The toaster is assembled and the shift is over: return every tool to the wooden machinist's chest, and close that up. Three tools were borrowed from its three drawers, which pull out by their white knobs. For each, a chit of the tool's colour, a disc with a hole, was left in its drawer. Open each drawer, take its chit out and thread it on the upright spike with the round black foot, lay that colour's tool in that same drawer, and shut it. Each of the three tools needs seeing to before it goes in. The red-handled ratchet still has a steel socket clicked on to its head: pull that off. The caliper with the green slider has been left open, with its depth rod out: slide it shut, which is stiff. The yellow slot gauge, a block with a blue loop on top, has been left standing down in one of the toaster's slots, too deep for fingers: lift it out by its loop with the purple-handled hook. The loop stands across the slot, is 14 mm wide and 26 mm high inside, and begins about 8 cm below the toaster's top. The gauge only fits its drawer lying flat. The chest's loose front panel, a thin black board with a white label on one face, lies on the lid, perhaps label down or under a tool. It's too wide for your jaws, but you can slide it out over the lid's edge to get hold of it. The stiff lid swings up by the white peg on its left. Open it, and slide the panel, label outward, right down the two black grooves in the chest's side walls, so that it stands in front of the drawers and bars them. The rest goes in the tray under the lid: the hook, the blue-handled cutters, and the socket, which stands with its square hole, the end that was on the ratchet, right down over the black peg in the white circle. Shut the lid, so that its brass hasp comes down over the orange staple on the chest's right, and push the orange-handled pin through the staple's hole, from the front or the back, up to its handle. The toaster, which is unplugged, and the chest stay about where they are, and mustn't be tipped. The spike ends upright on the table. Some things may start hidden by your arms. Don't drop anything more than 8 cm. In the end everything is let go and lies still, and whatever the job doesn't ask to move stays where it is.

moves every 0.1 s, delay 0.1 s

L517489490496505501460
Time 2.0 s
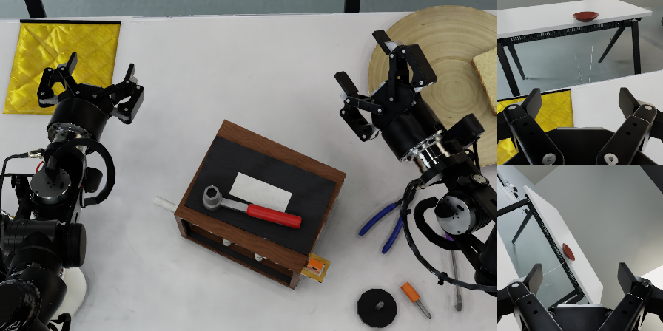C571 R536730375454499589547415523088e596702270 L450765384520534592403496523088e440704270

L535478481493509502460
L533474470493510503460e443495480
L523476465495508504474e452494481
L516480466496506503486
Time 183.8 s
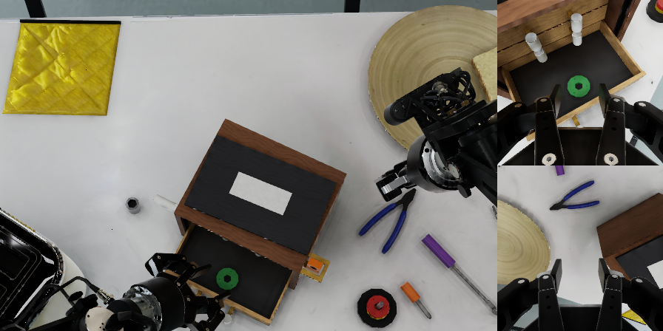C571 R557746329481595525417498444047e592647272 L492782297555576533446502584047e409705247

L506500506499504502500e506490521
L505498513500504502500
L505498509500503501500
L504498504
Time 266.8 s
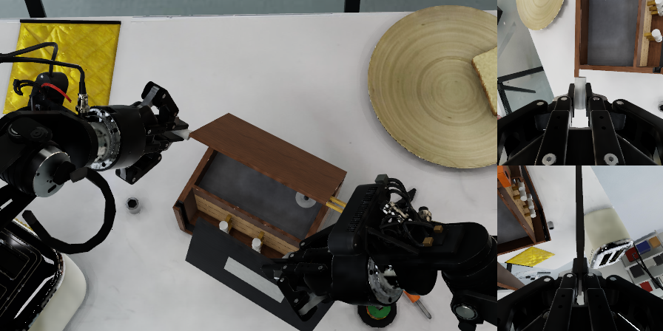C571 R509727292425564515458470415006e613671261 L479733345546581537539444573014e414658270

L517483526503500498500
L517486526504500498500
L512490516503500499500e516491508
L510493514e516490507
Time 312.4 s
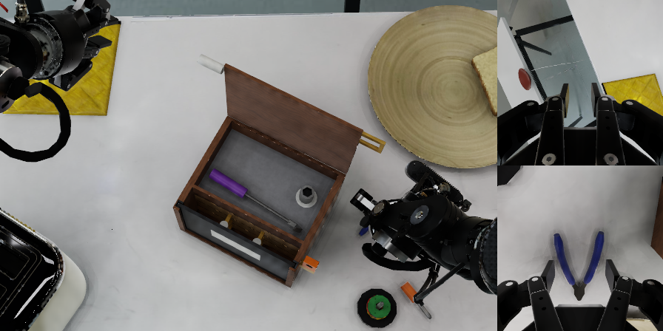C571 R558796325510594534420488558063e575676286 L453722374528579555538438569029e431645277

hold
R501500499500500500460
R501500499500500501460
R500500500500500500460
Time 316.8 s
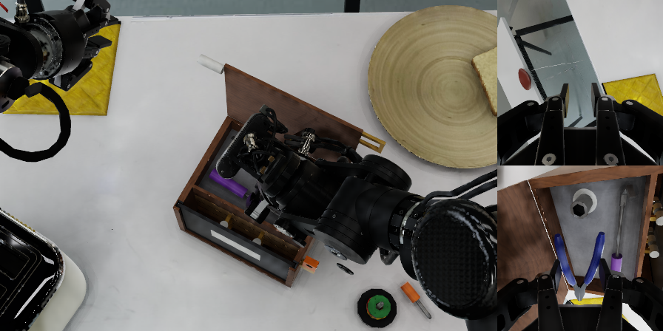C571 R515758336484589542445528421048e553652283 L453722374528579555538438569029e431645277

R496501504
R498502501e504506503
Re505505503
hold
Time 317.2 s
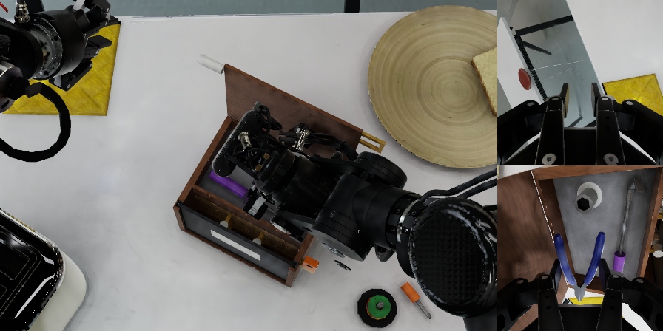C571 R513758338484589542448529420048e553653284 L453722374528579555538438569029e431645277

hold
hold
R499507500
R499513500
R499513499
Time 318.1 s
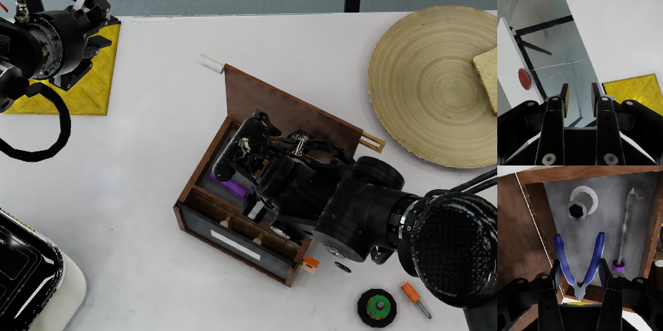C571 R514764338484589542447528420048e555660286 L453722374528579555538438569029e431645277

R499508499
R499508499e506512503
R500506499e507512503
R500504499
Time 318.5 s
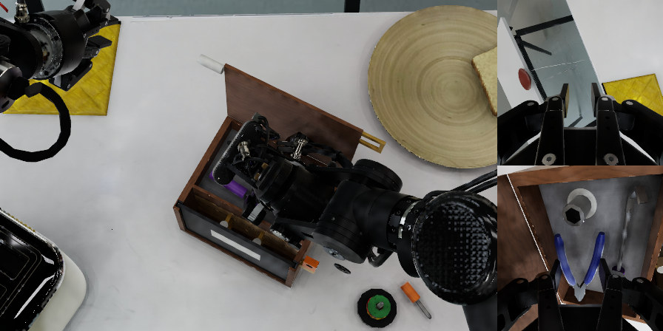C571 R513767338484589542448529420048e556662287 L453722374528579555538438569029e431645277

hold
hold
hold
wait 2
R500500500500500500514
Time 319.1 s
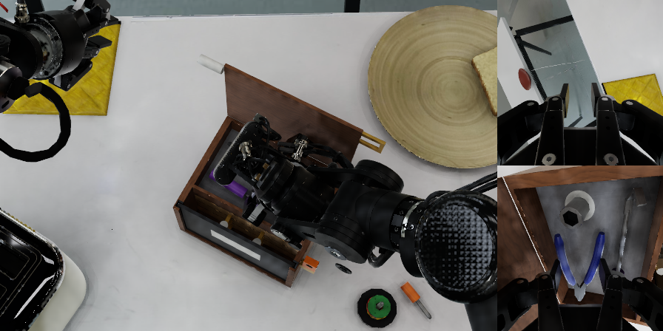C571 R513767338484589542447528420048e557664287 L453722374528579555538438569029e431645277

R500500500500500500510
R500500500500500500508
hold
hold
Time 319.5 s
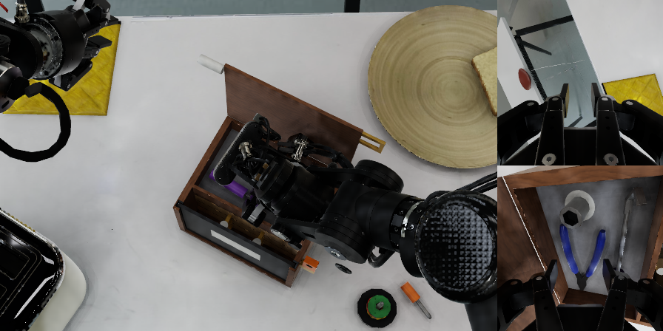C571 R513767338484589542447528420057e557663287 L453722374528579555538438569029e431645277

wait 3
R501491499
R501481498
R500474499
R500474499
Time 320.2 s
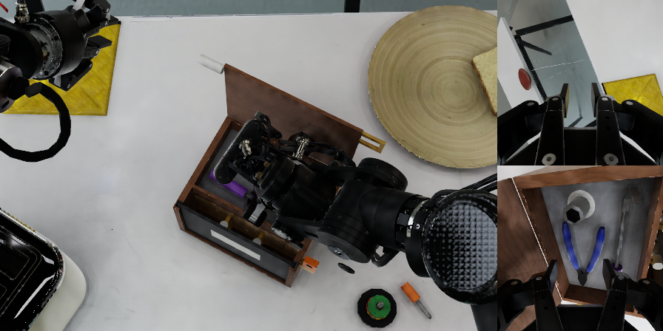C571 R514762337484589542447528420057e558660286 L453722374528579555538438569029e431645277

R500484500
R500494501e505500500
Re504503501
hold
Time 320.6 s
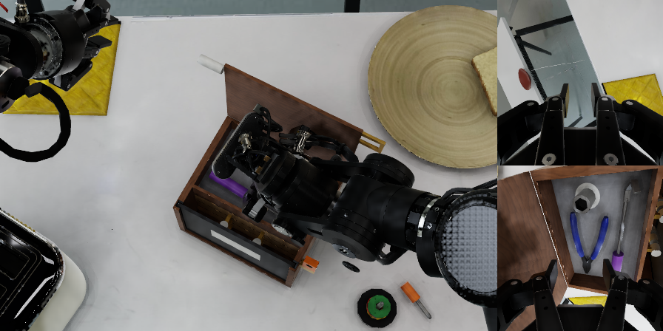C571 R513758337484589542447529420057e560657285 L453722374528579555538438569029e431645277

hold
hold
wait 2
R509500490498501502477 L514499495
R518499480496501505477 L528498489
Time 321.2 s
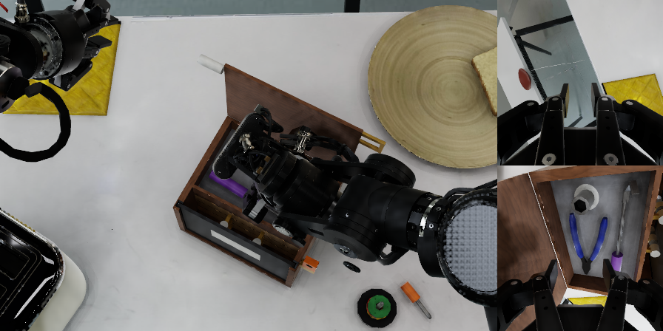C571 R514758336483589542447528420053e562657285 L454722374528579555538439569029e431645276

R524498478495502506485 L537496485
R517498487497502504500 L524496490
R517498489497502503500 L524496490
R522499485496502505500 L528496487
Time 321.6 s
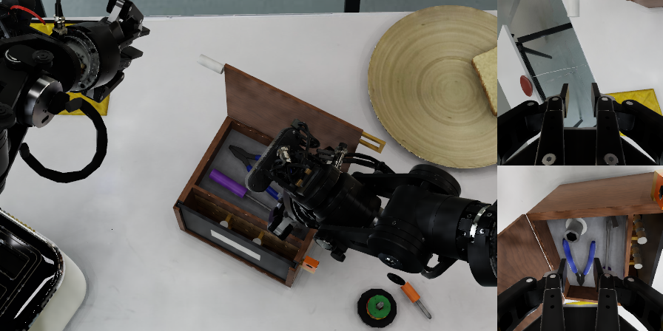C571 R521758328478591536444519419034e572655283 L465722369528579555538439569029e434641275

R528500483496503506500 L536496484
R519500489498503504500 L523497490
R519504489497503503500 L523498489
R523508486497503504500 L528498486
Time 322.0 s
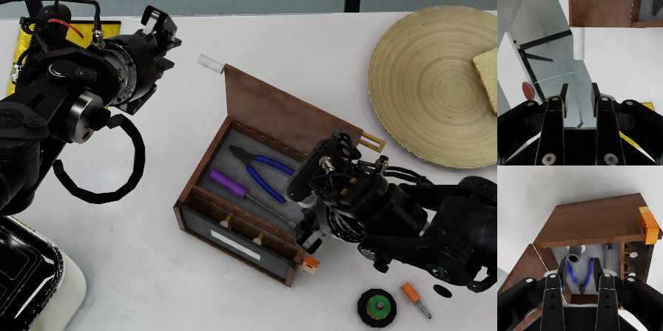C571 R530759322473591532440511420034e583653279 L476721364528579555538438569029e438637275

R529510484496504505500 L536498482
R519506489497503504500 L522499488
R519510491498504503500 L509500495
R523516487497504504500
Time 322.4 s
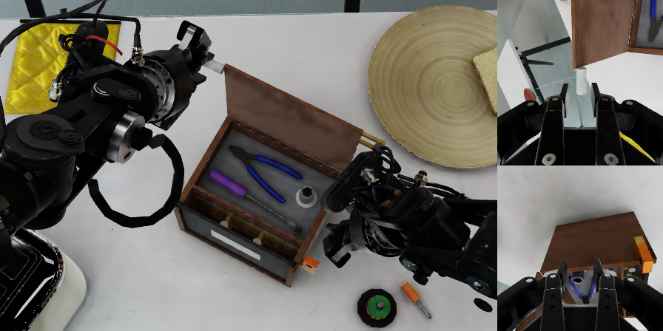C571 R539762317469590531437504423034e592655276 L485720360528579555538439569029e441635274

R527520484496505504500
R526520485497505504500
R526521483497505504500
R526520483496505504500
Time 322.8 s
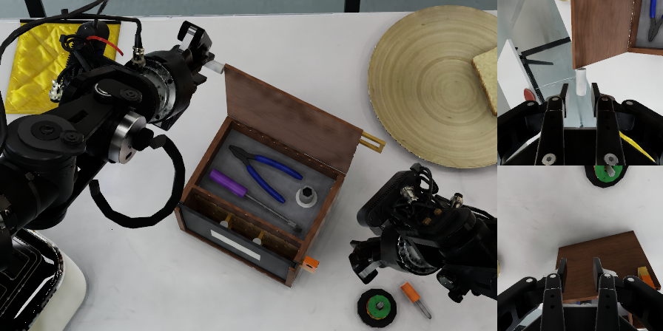C571 R549770311465589529432497427034e600659272 L486720360528579555538439569029e442635274

R525520484496505504500
R526520485498505503500
R524519485498504503500
R516513490498503502500
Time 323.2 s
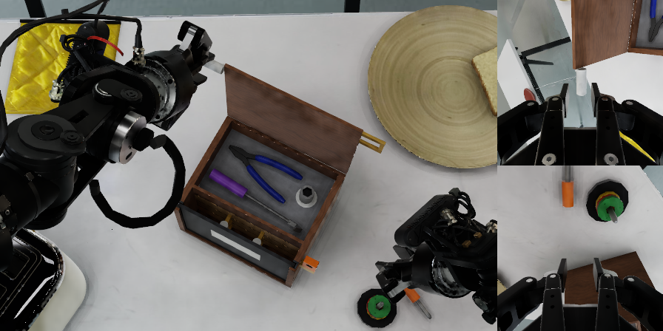C571 R557777305462589527429491431034e605662268 L486720360528579555538439569029e442635274

R513510493499503501500
R512509492499502501500
R513510491498502501500
R510508494
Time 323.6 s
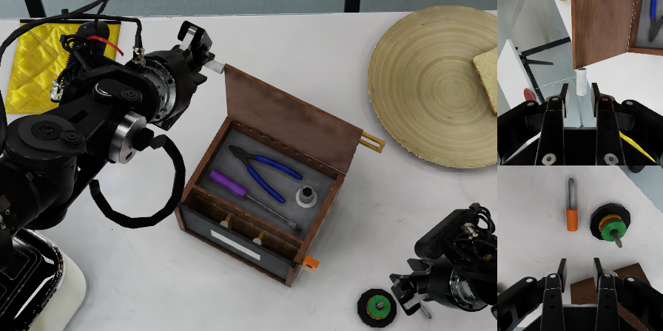C571 R563781301461588526426487434034e608665266 L486720360528579555538439569029e442635274

R508506495499501501500
R507505496
R507504497500502500500
R506504497
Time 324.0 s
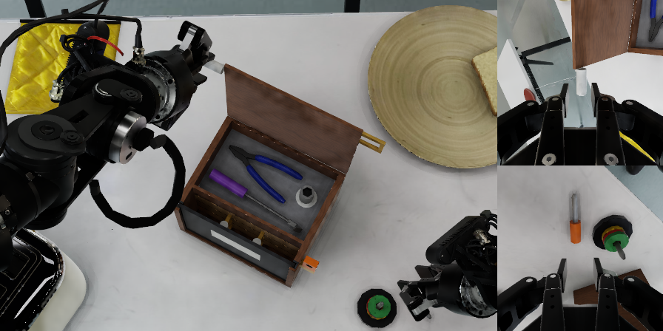C571 R565783300461588526426486435034e609666265 L486720360528579555538439569029e442635274

R505504496499501501500
R505505496
R505503498
R502501499
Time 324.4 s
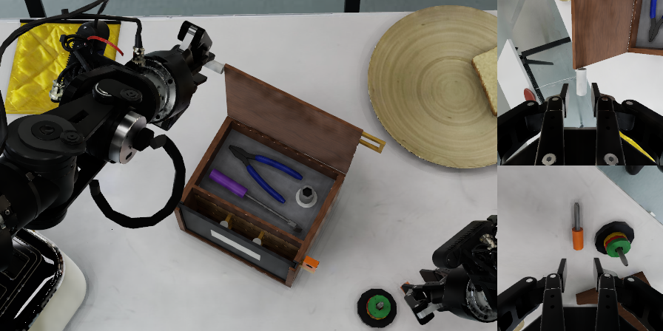C571 R567785299460588526425485436034e609667264 L486720360528579555538439569029e442635274

hold
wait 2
L502505504
L503509506
L503512505
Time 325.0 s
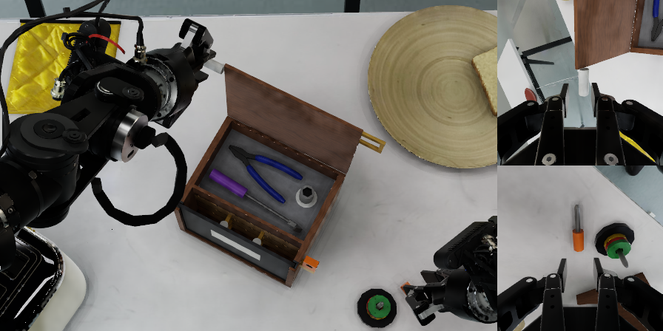C571 R567785298460588526425485436034e609667264 L486721361528579555538438569029e442636275

L503511504
L502508503
L502507503
L501507503
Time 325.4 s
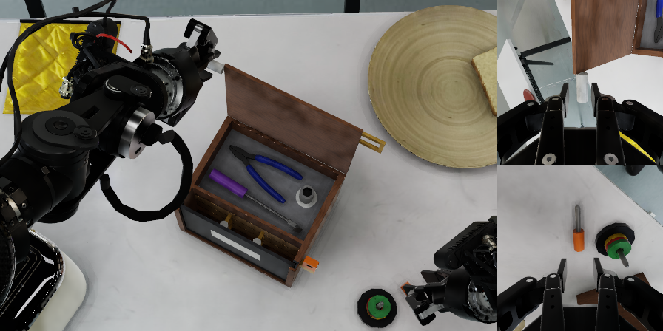C571 R567785298460588526425485436034e609667264 L487724363528579555538438569029e444639277

L501508503
L502508503
L501506502
L500504500
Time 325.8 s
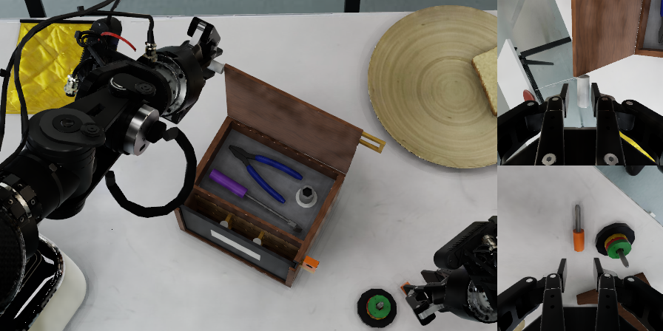C571 R567785298460588526425485436034e609667264 L488726364528579555538438569029e445640278

L499502500
L499502500
L499502499
hold
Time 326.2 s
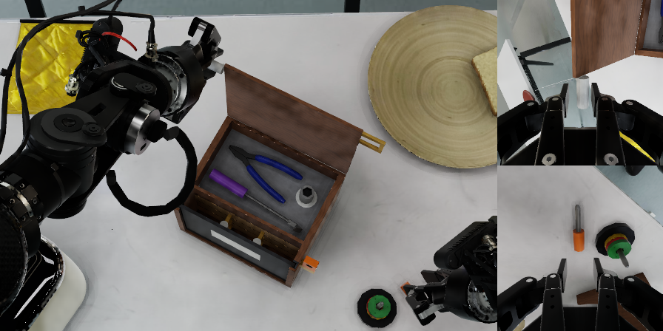C571 R567785298460588526425485436034e609667264 L488726364528579555538438569029e445641278

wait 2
L500501500500500500495
L500501500500500500495
L500500500500500500490
L500500500500500500490
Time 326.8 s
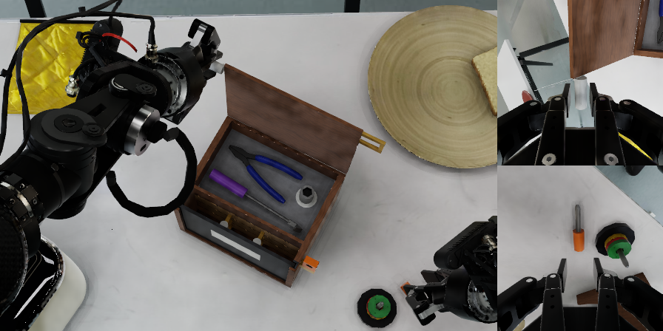C571 R567785298460588526425485436034e609667264 L488726364528579555538438569023e445641278

L500500500500500500490
L500500500500500500491
L500499501500500500493
L500499501500500500495
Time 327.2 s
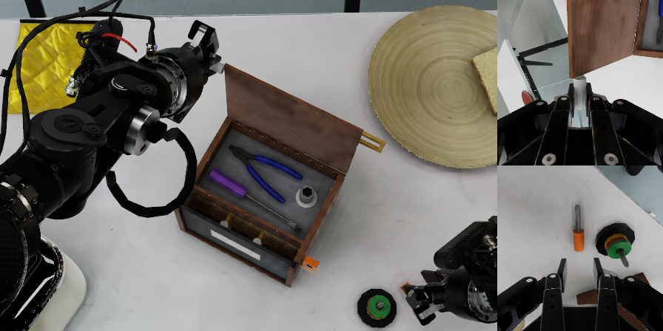C571 R567785298460588526425485436034e609667264 L488727364528579554538439569014e445641278

L500499501500500500495
L500499501500500500505
hold
hold
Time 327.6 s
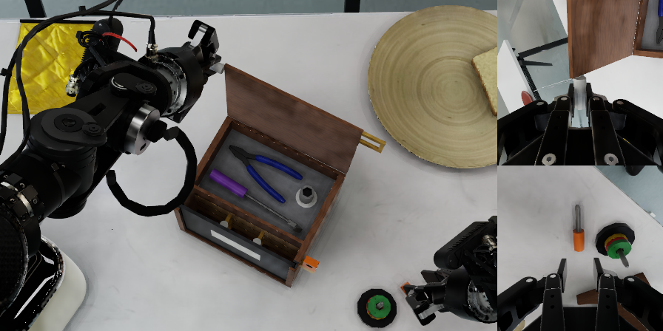C571 R567785298460588526425485436034e609667264 L488727364528579554538439569014e445641278

hold
L495500491
L490501482501500500500
L487502478
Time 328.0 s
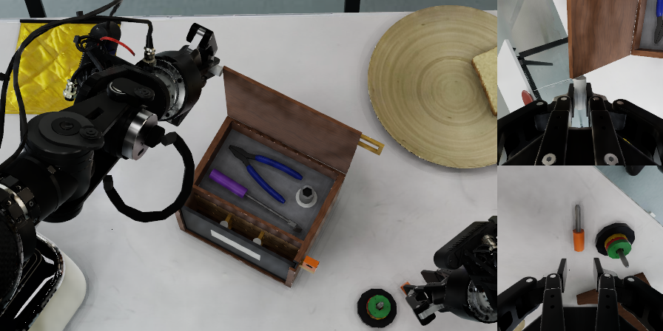C571 R567785298460588526425485436034e609667264 L486727361528578555538438568014e443640277

L487503477500500499500
L487506477
L487507478501500500500
L488510478
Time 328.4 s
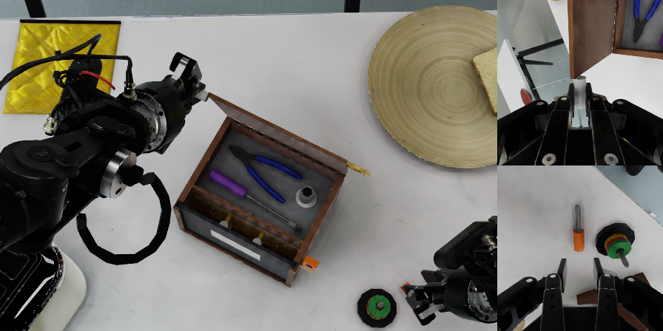C571 R567785298460588526425485436034e609667264 L482728353529577556538437568014e438637275

L488512478
L488514478499500499500
L488516478
L489518479500500500500
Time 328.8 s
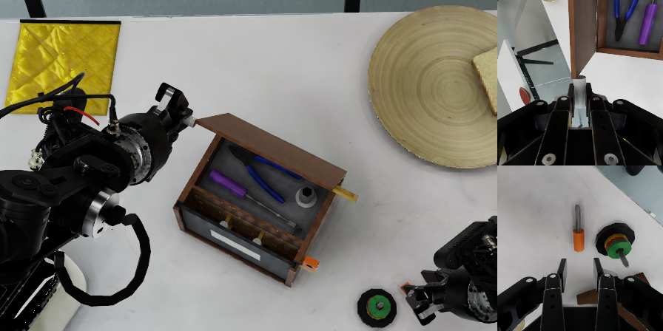C571 R567785298460588526425485436034e609667264 L478732346530576558538435566014e433636273

L489520479
L489523479
L490524480498499500500
L491525482
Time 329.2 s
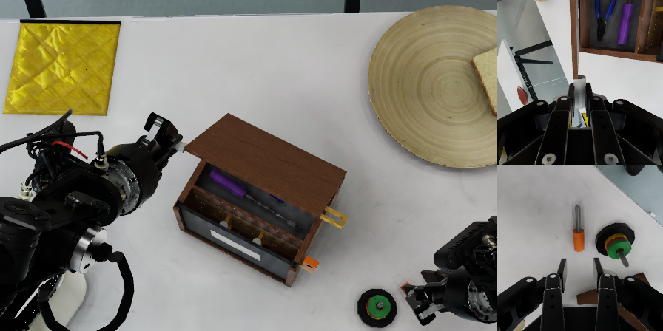C571 R567785298460588526425485436034e609667264 L474739339530575559537434565014e430640273

L491527482499500500500
L492528483e492521505
L493529484
L494529486498500499500
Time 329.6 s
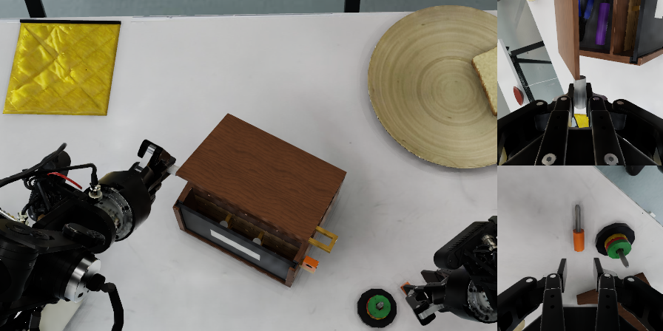C571 R567785298460588526425485436034e609667264 L472747335530574560537433564014e428646275

L495529488
L496528490499500500500
L497525492
L498519493e491521500
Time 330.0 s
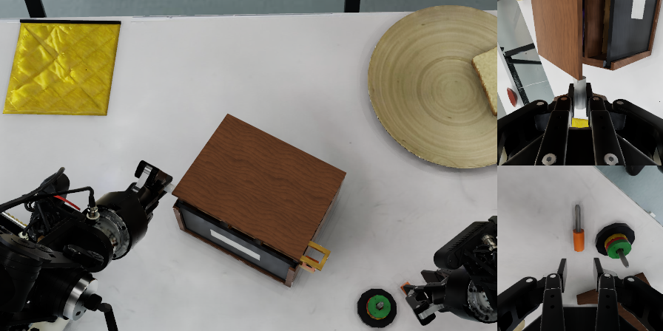C571 R567785298460588526425485436034e609667264 L470756331531574560536432564014e427654277

L499516495500500500500e489520499
L498515495
L499514495
L499512496
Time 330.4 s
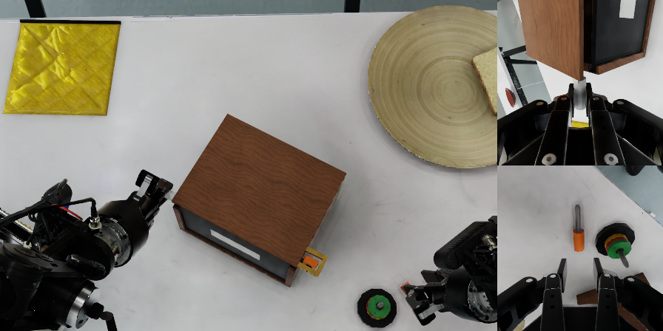C571 R567785298460588526425485436034e609667264 L470762331531573561536432563014e424661277

L499508496
L499507496e492510497
L499509497e490512496
L499510496
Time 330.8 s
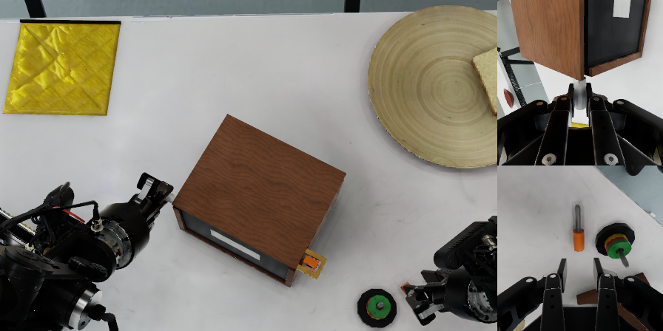C571 R567785298460588526425485436034e609667264 L470764331531573561537432563015e424663277

L499509497
L499507497
L500504497
L500503497
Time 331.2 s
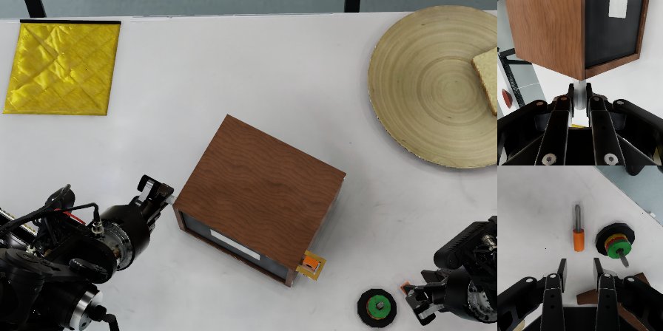C571 R567785298460588526425485436034e609667264 L470766331531573561536432563015e423666277

L499503497
L499503497
L499503497
L500502497
L500502497
L500502497
L500502497
L500502498
L500502498
L500502498
L500502498
L500502498
L500502498
L500502498
L500502498499500499518
L500502498499500499518
L499500500500500500511
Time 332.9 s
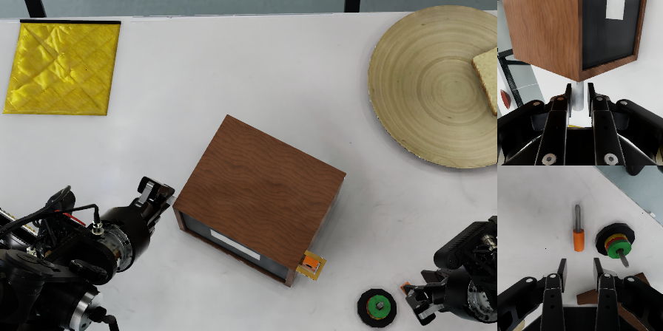C571 R567785298460588526425485436034e609667264 L470767330531574560536432564025e423666277

L500497503
L501497503
L501497502
L501497502
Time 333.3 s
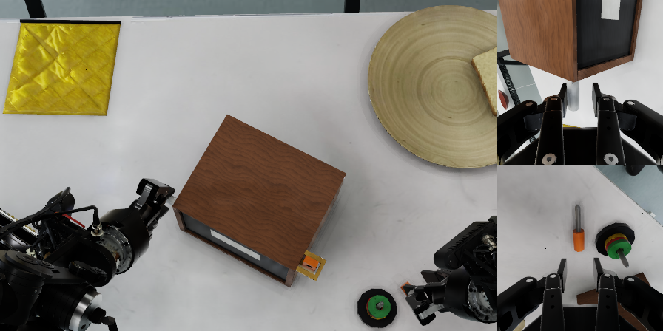C571 R567785298460588526425485436034e609667264 L470767329531574560536433564031e423666277

L501498501
hold
L495489491
L490479482
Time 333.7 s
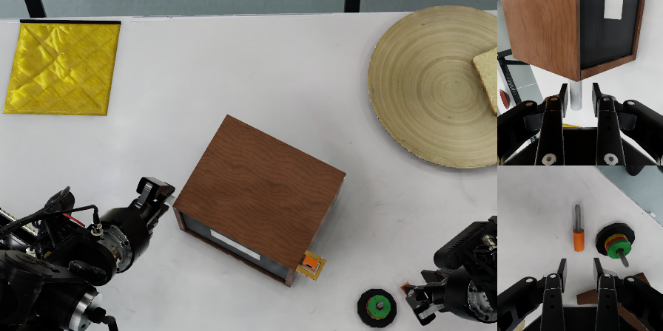C571 R567785298460588526425485436034e609667264 L470766329531574560536432564031e422665276

L491484488
L496493499e492498495
hold
L497503498
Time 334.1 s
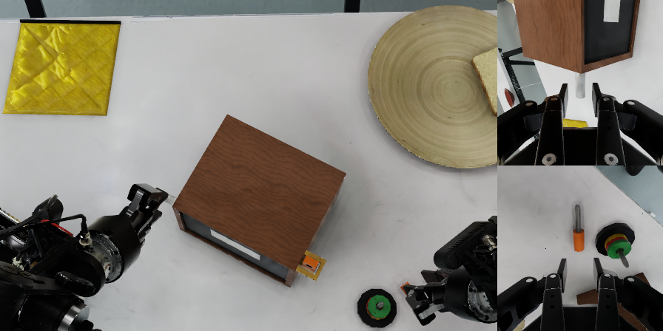C571 R567785298460588526425485436034e609667264 L468761326532573560536432563031e418661274

L498503498
L499502499
hold
hold
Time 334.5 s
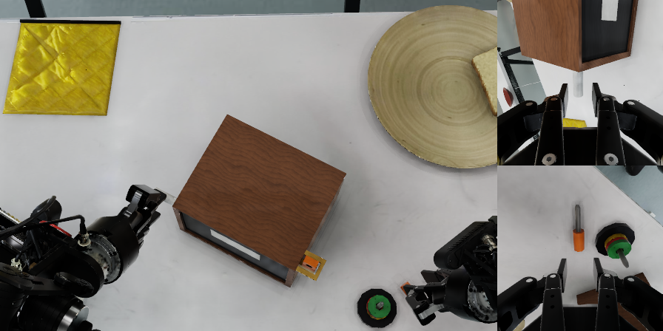C571 R567785298460588526425485436034e609667264 L467761325531573560536432564031e418662274

R499508501
R497515502
R496516501
R496513500
R497510501
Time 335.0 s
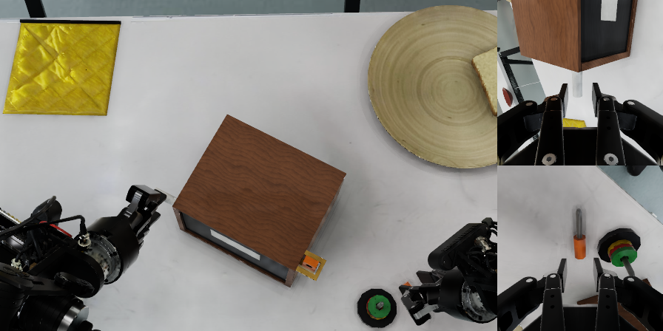C571 R566790299460588526425485436034e607671267 L468761325531573560536432564031e418662274

R498506501
R499505501
R499506501
R498507501
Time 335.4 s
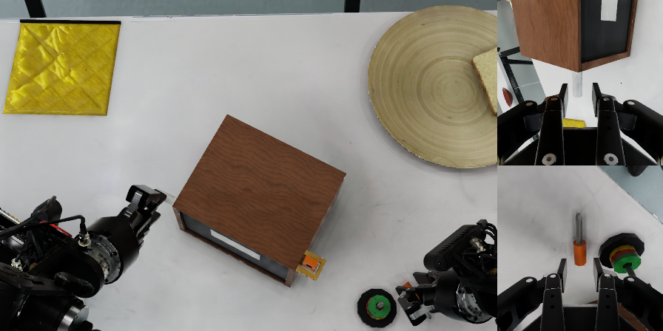C571 R566793299460588526425485436034e607673268 L468761325531573560536432564031e418662274

R498507502500501501500
R499504501
R499502500
hold
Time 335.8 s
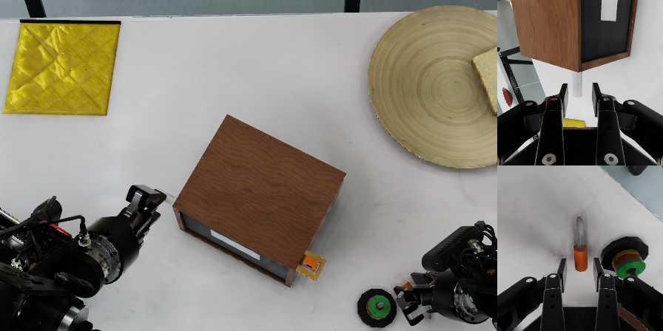C571 R565795299460588526425485436034e606675269 L468761325531573560536432564031e418662274

hold
hold
hold
R500500501500500500465
R500500500500500500465
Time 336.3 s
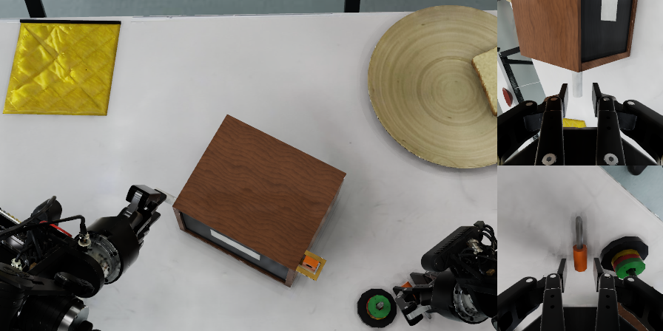C571 R565795300460588526425485436028e606675269 L468761325531573560536432564031e418662274

R500500500500500500479
R500500500500500500486
R500500500500500500486
R500500500500500500486
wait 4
R500490500 L488494508500497498500
R500480500 L477487515500494495500
